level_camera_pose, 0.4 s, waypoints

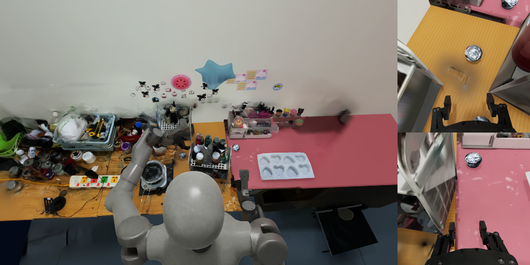R 188 1118 441, -4 52 85, 100 -3 7, 38. L -102 1092 656, 62 73 30, 43 0 -90, 58. Camera 1191, -2 83 56, 100 3 0
R547780360496552585600497507038 L475773414562573530543500410058

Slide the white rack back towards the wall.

R531778357513550586599500485036 L474773414563572530543500410058
